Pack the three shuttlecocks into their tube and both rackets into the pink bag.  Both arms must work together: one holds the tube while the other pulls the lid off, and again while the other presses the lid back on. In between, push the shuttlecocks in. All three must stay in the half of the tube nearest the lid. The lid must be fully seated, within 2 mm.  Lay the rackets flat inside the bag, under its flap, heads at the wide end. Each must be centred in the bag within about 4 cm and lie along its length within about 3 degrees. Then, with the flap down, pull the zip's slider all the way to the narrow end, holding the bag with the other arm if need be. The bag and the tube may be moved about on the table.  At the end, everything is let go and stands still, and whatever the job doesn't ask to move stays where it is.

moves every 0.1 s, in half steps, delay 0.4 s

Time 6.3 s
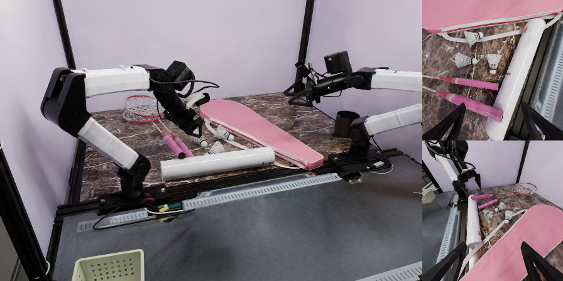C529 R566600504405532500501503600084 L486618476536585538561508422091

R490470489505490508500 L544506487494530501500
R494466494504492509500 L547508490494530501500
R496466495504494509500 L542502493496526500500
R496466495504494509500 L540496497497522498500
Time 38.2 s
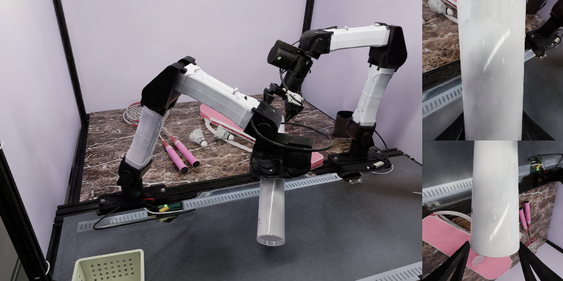C529 R550605471461591489408461499074 L544626427526574562596483480063

R510478556
R511476557
R514468563498500499500
R515458562497500501500
R512454555495500504500
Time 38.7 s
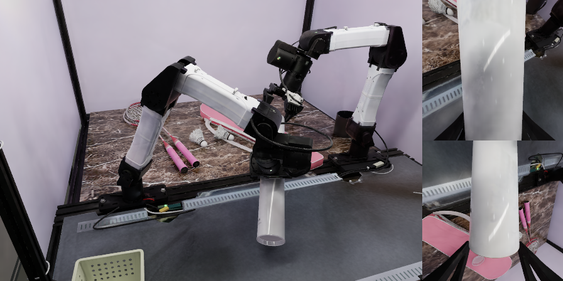C529 R550605473461591490408461500074 L544626427526574562596483480063

R499470554492514502500
R490490539488524500500
R480502532484536499500
R470510533482546498500
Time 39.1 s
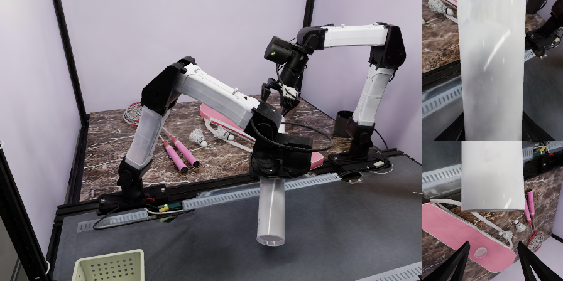C529 R550604485462592492408462505074 L544626427526574562596483480063

R462508533482552503500
R457508534483554504500
R454506539485556505500
R453508544485558505500
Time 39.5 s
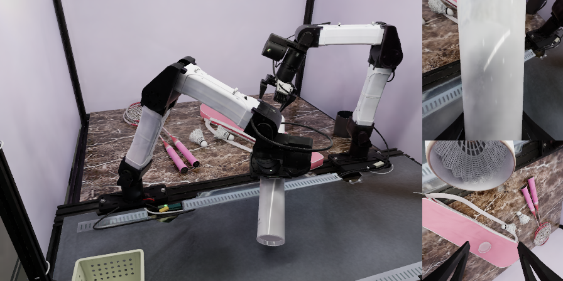C529 R549605492463593494408464518074 L544626427526574562596483480063

R452506545487560506500
R449502546489560507500
R449498546489560507500
R448498548489560507500
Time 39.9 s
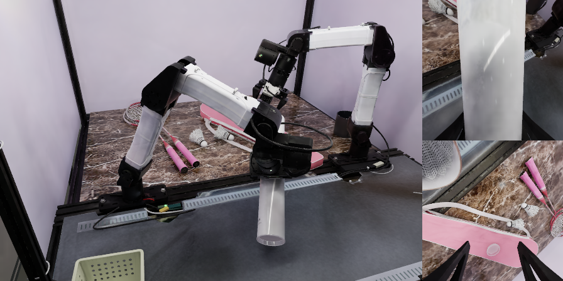C529 R545610497465594496414470542074 L544626427526574562596483480063

R450500549489562507500
R453502548489562507500
R453502548489560507500
R452504550489560507500
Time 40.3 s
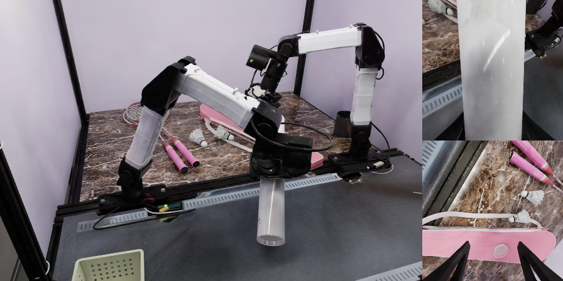C529 R540615502467594500429475565074 L544626427526574562596483480063

R452502550489560507500
R452504550490560505500
R453502548490560505500
R455504549490562505500
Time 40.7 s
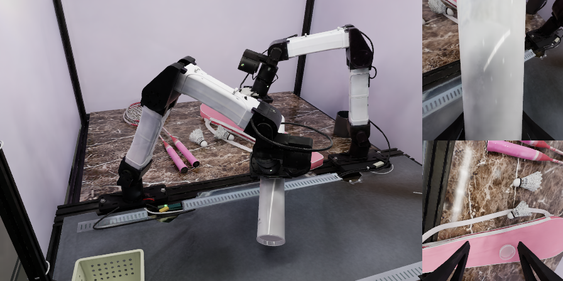C529 R534620508469595504449480584074 L544626427526574562596483480063

R457506549488562504505
R461506551489562502505
R462508549487560501500
R467508548487560499500
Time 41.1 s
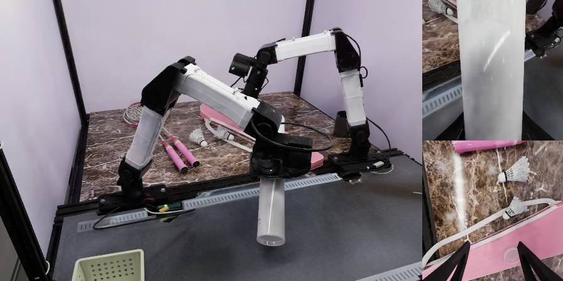C529 R528624514471596507474485595074 L544626427526574562596483480063

R483500534491544499500
R488500530492542497500
R490498527492538497500
R485496528492538497500
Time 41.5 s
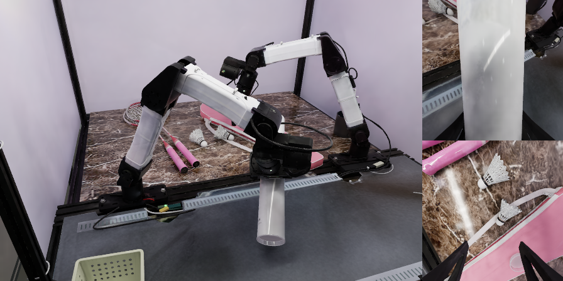C529 R521629520473596509501491600078 L544626427526574562596483480063

R491496525494528498500
R499496523495526497500
R502492520497522498500
R496490521497522498500
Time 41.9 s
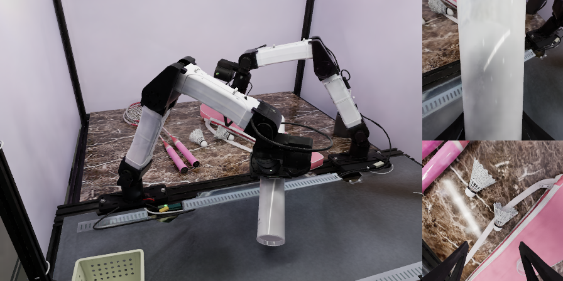C529 R518631523476597509518495598078 L544626427526574562596483480063

R493492522497522498500
R495496523497522498500
R498496522497520498500
R504492517499514497500
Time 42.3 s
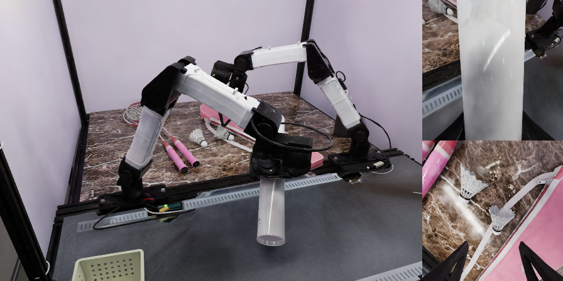C529 R515633525478597509532498595078 L544626427526574562596483480063

R505486515499510497500
R505482510501506498500
R505482510
R507484511
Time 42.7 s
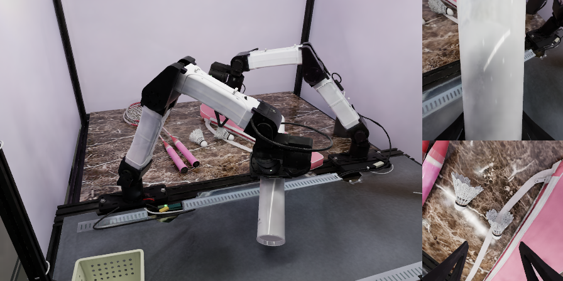C529 R513635527479597509540500592078 L544626427526574562596483480063

R505486510
R505486510
R505490508
R503498502
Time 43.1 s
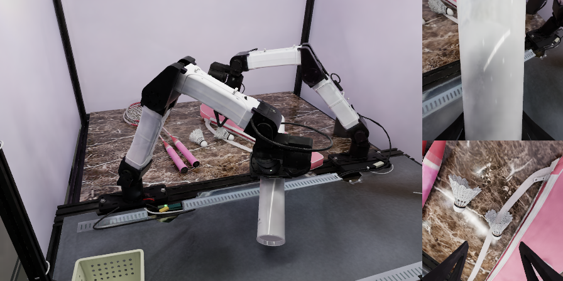C529 R513635528480597509542500591078 L544626427526574562596483480063

hold
hold
hold
hold
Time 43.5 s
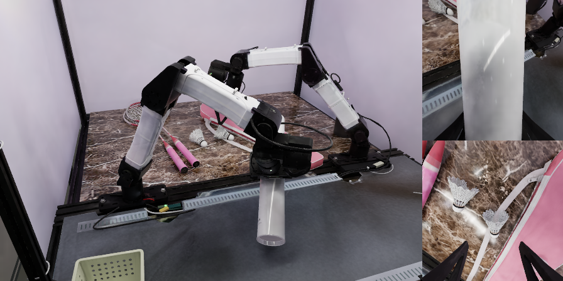C529 R514633529480597510543500590078 L544626427526574562596483480063

R489522507498500496500
R480544513495502492500
R478570512495502492500
R490590508495502492500
R498588503496500495500
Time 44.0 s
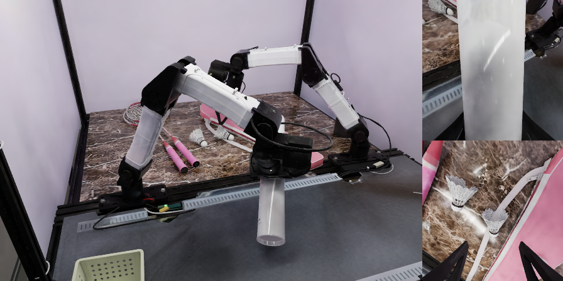C529 R514633529481598510543499590078 L544626427526574562596483480063

R490580505
R487560506
R490544505
R496526502499500502495
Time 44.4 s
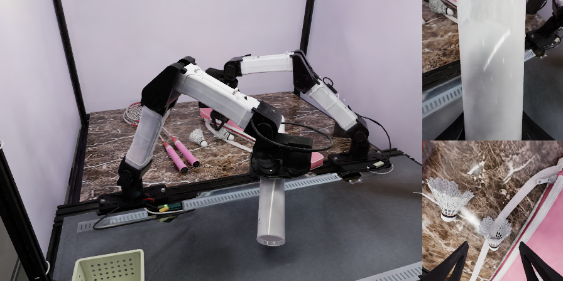C529 R511642531484598509544499590078 L544626427526574562596483480063

R497516501499500502495
R500516500498500499494
R503516499498500499494
R503516499498500499494
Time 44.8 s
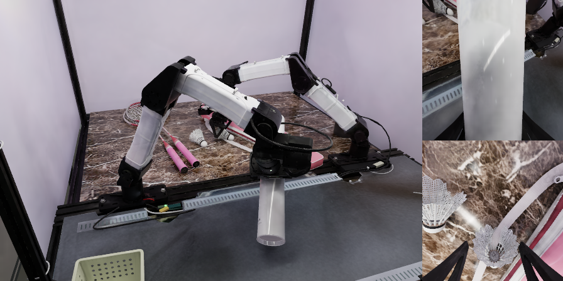C529 R510649531484598509544499590078 L544626427526574562596483480063

R503514499498500499494
R501506498498500499494
R500502500500500500494
R501500498500500500494
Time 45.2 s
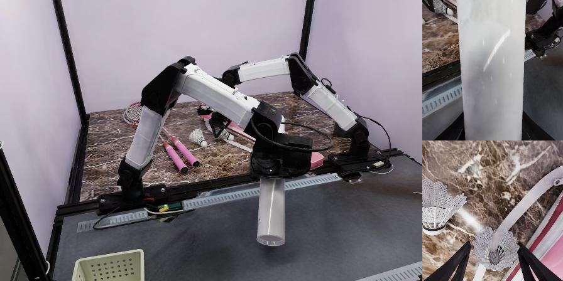C529 R509649532484598509544499590070 L544626427526574562596483480063

R501498498500500500494
R501498498500500500494
R501498498500500500494
R500498500500500500494
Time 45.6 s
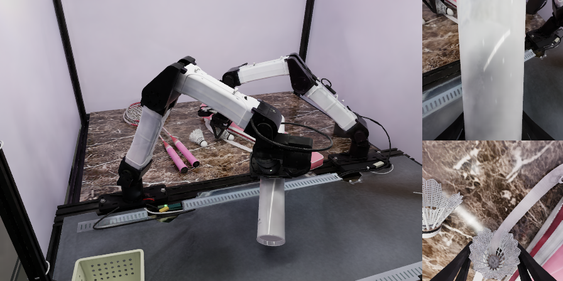C529 R510651532484598509544499590062 L544626427526574562596483480063

R501498498500500500494
R501498498500500500494
R500498500500500500494
R501498498500500500494
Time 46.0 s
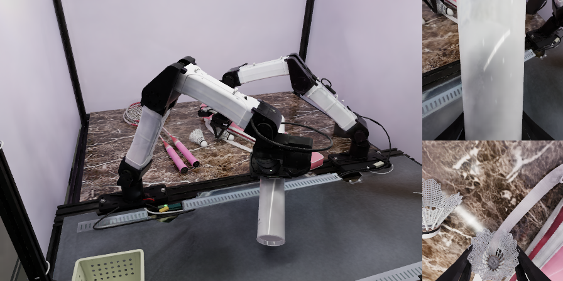C529 R510651532484598509544499590054 L544626427526574562596483480063

R501498498500500500495
R501498498500500500495
R501464498500500500507
R501430498
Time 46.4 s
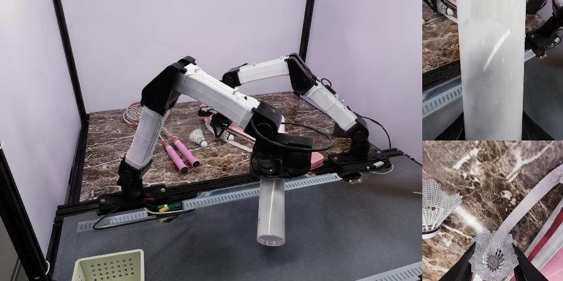C529 R510651532484598509544499590051 L544626427526574562596483480063

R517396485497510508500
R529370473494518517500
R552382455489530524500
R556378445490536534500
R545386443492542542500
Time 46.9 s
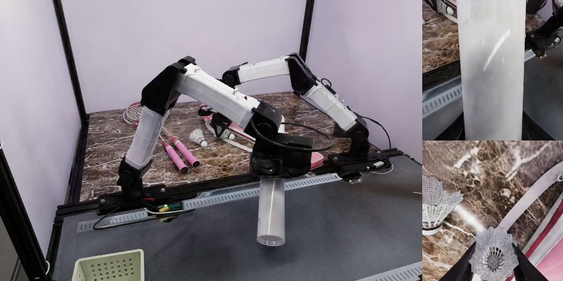C529 R510648532484598509545499589050 L544626427526574562596483480063

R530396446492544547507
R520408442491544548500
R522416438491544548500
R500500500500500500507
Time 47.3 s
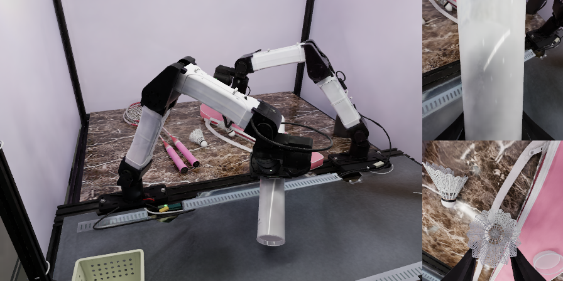C529 R522636526481598507557505582048 L544626427526574562596483480063

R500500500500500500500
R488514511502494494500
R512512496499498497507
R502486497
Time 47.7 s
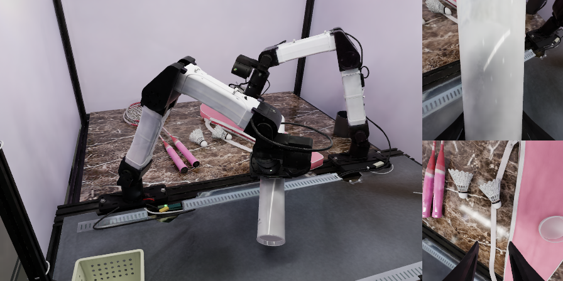C529 R531626518468594509570517569045 L544626427526574562596483480063

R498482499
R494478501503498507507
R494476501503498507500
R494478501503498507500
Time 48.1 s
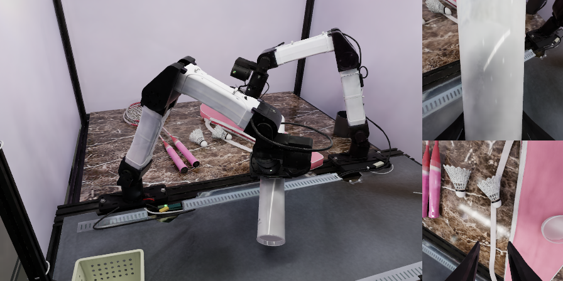C529 R530629518471595508570515570041 L544626427526574562596483480063

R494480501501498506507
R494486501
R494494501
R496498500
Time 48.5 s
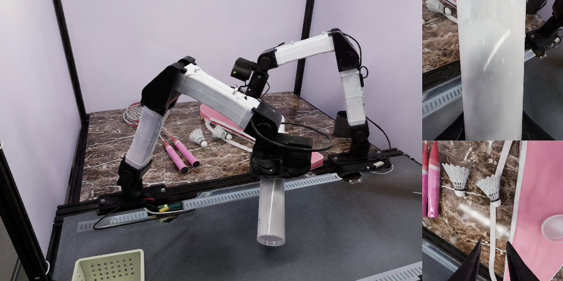C529 R530629518471595508570516570038 L544626427526574562596483480063

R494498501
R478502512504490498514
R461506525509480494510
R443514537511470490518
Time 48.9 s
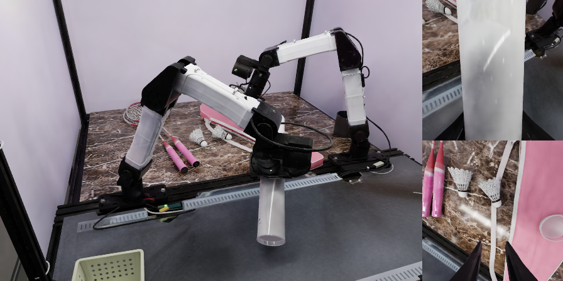C529 R530627518469595509570516570036 L544626427526574562596483480063

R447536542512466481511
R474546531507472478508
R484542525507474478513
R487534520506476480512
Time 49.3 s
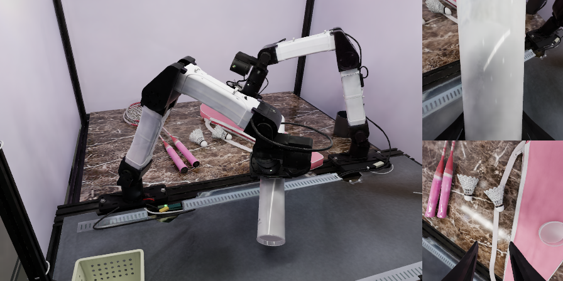C529 R525624520466593510565516574048 L544626427526574562596483480063

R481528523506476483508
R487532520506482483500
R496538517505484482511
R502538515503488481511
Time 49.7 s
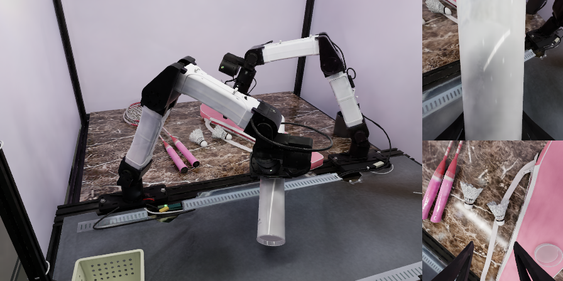C529 R518626525468594509555510583065 L544626427526574562596483480063

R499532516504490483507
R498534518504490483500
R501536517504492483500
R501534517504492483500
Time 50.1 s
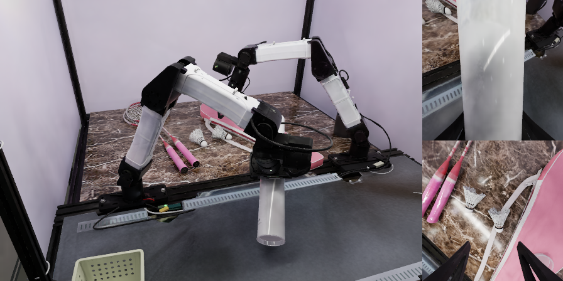C529 R513626527469595509546506588076 L544626427526574562596483480063

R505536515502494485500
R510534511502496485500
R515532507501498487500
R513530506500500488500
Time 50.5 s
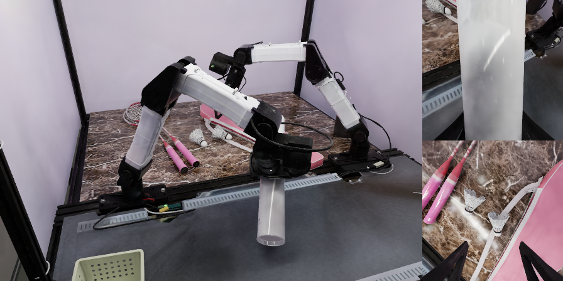C529 R510627529470595510541504591079 L544626427526574562596483480063

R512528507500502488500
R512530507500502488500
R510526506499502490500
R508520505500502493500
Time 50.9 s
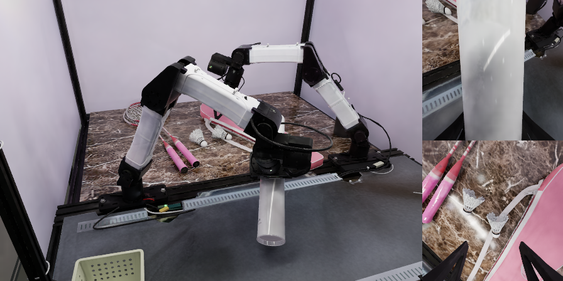C529 R510627530472595510539502592079 L544626427526574562596483480063

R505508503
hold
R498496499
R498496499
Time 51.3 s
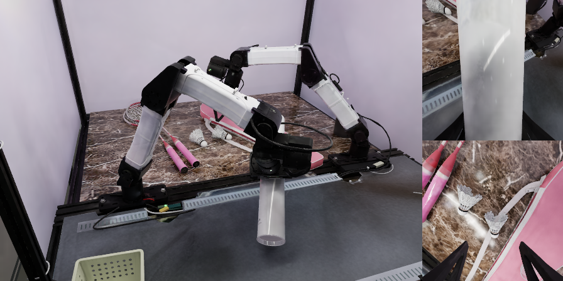C529 R511631530476597510539501592079 L544626427526574562596483480063

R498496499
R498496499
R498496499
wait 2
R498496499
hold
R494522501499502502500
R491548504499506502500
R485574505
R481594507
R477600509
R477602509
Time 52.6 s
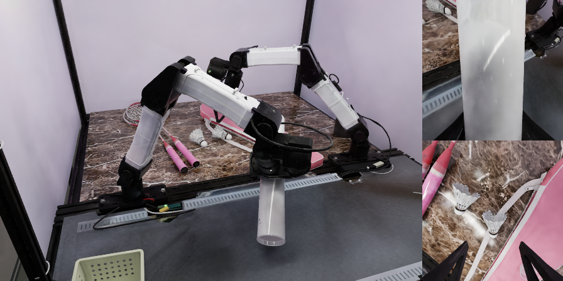C529 R511631531477597510539500592079 L544626427526574562596483480063

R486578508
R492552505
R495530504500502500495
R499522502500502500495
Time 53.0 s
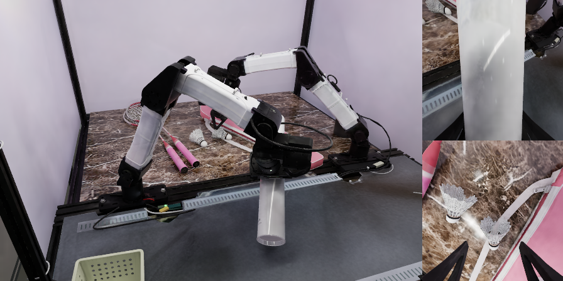C529 R509641532476597510540500592079 L544626427526574562596483480063

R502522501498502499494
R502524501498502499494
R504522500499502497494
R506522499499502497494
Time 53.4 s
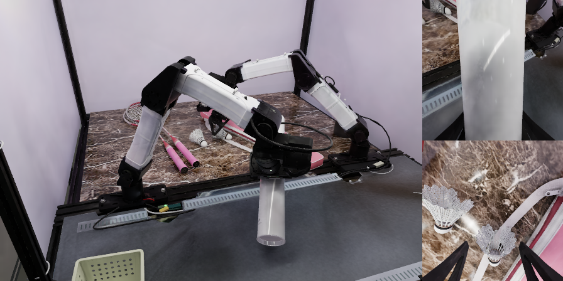C529 R507646532476597510540500591077 L544626427526574562596483480063

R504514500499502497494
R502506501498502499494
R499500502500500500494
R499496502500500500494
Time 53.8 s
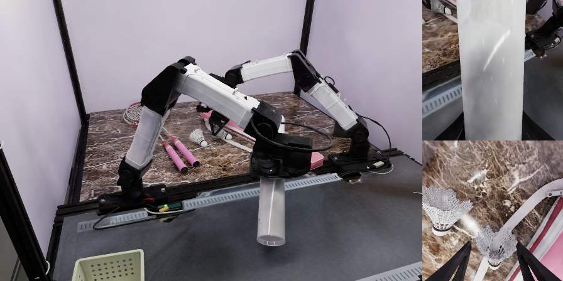C529 R507648532476596511541500591069 L544626427526574562596483480063

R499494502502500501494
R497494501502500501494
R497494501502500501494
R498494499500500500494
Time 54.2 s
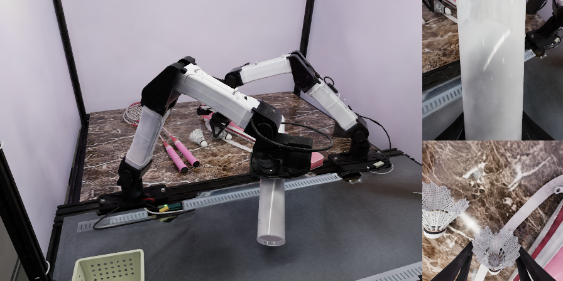C529 R508650532477597510541500591061 L544626427526574562596483480063

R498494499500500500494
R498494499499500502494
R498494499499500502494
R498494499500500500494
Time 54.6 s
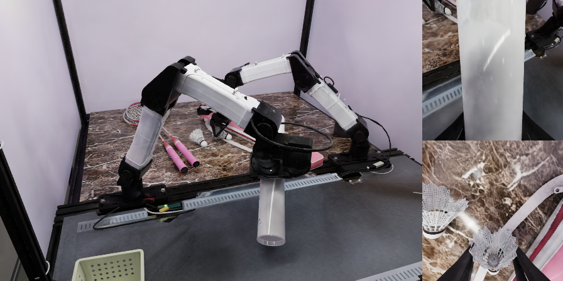C529 R508650532477597510541500591053 L544626427526574562596483480063

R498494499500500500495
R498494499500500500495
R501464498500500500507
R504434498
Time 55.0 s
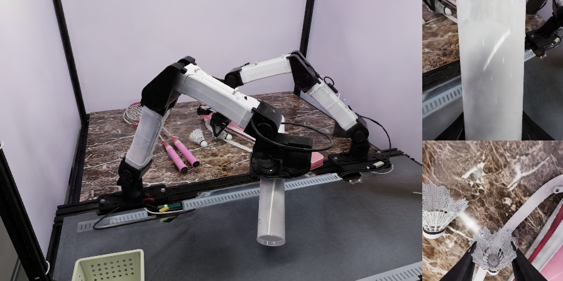C529 R508650532477597510542500591049 L544626427526574562596483480063

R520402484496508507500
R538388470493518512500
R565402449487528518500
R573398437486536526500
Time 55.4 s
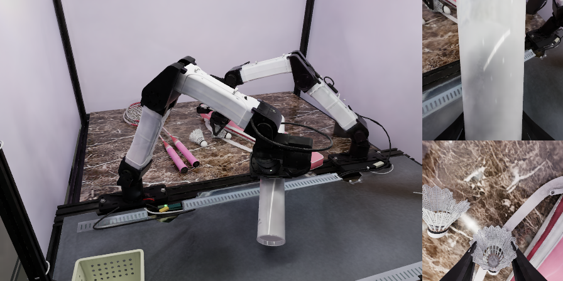C529 R507647533476597511542500591049 L544626427526574562596483480063

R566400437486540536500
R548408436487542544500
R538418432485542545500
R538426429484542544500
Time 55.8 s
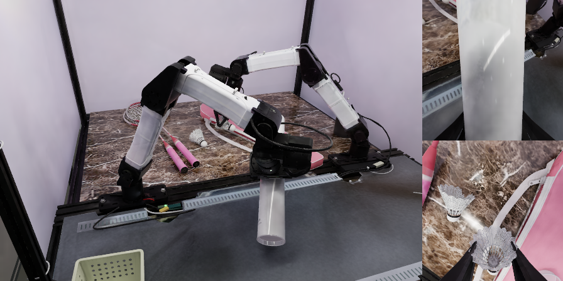C529 R514636530476596510550503587049 L544626427526574562596483480063

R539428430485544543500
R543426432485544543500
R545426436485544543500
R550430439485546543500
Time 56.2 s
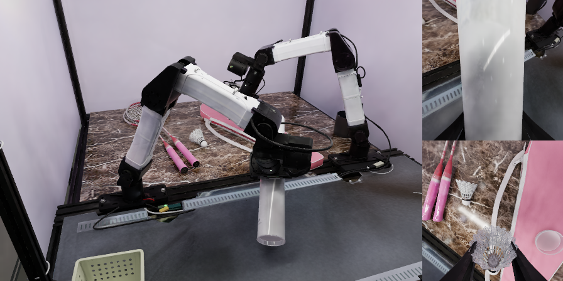C529 R526624522464593512566516574049 L544626427526574562596483480063

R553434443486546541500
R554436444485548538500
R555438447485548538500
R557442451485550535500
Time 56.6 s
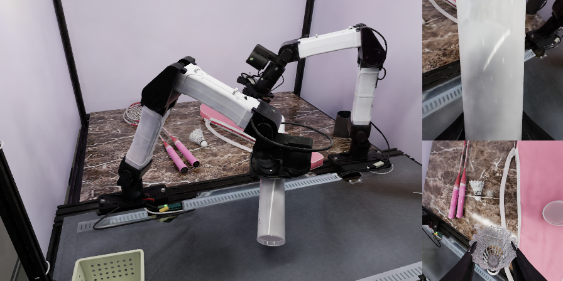C529 R534614511451586513575533558049 L544626427526574562596483480063

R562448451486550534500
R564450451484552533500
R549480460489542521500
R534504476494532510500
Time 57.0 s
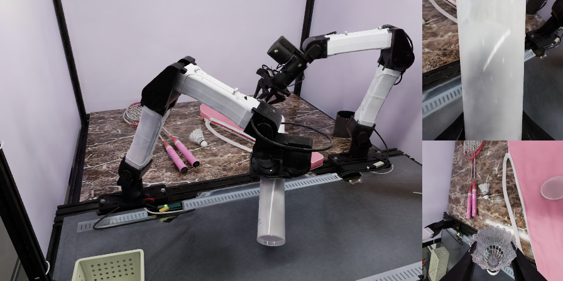C529 R543603501440578519577550540049 L544626427526574562596483480063

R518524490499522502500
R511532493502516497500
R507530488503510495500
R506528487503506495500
